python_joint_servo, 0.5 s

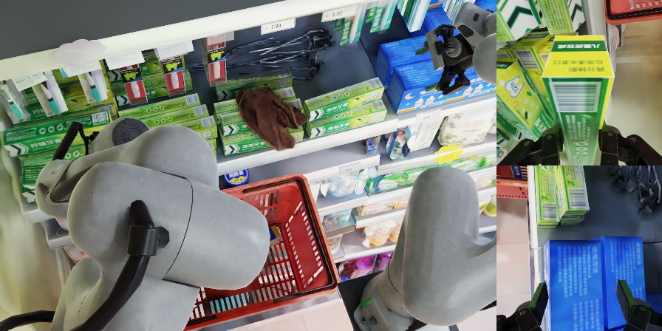R joints 62 -69 -101 -130 -51 133 -100, 472 -523 108, 34 41 -85, 93 -3 36, 84. L joints -115 27 93 -167 -8 179 80, 421 254 105, 39 31 -87, -92 17 -35, 40. Camera -268 113 1250, 47 -14 -87, -28 -96 0
right.servo_j([1.076, -1.197, -1.771, -2.271, -0.897, 2.326, -1.747])
right.gripper.move(0.084)
left.servo_j([-2.015, 0.478, 1.623, -2.914, -0.142, 3.130, 1.391])
left.gripper.move(0.040)

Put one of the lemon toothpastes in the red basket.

right.servo_j([1.076, -1.197, -1.772, -2.276, -0.897, 2.330, -1.744])
left.servo_j([-2.146, 0.718, 1.352, -2.921, -0.288, 3.006, 1.010])
left.gripper.move(0.001)
